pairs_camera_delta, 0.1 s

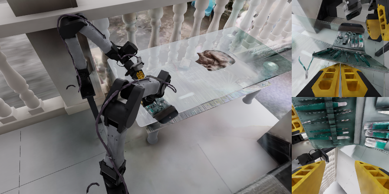R -29 -6 935, -45 9 89, 38 92 10, 56. L -23 -101 1023, 65 76 1, -66 58 -48, 0. Camera 791, 0 -65 -76

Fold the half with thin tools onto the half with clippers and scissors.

R: position x=+18 y=-30 z=-36 rotation rx=+5.6 ry=+3.5 rz=-3.0 grip=+1 | L: position x=+11 y=+0 z=-19 rotation rx=-1.2 ry=+0.1 rz=-0.4
